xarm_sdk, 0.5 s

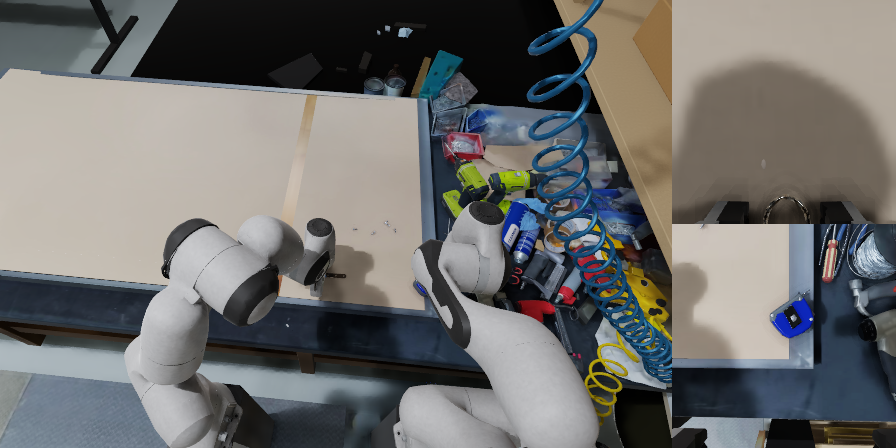R 330 -301 264, -1 2 -100, 0 -100 -2, 78. L 424 38 14, 0 0 -100, 100 -4 0, 35. Camera -127 -40 1154, 55 3 -83, 9 -100 2
right.set_servo_cartesian([330.5, -301.4, 264.2, -179.0, 0.3, 0.2])
right.set_gripper_position(850)
left.set_servo_cartesian([424.0, 37.6, 14.5, 179.9, -0.1, 87.6])
left.set_gripper_position(383)

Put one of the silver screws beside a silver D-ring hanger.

left.set_servo_cartesian([420.5, 40.9, 17.4, 180.0, -0.4, 88.2])
left.set_gripper_position(381)
